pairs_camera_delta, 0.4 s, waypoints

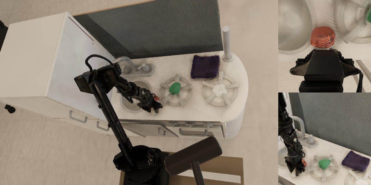R 58 69 898, 37 41 84, 92 -1 -40, 26. Camera 845, -37 -33 -87

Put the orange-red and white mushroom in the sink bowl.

position x=+0 y=-2 z=+1 rotation rx=+0.3 ry=+0.1 rz=+0.1 grip=-20
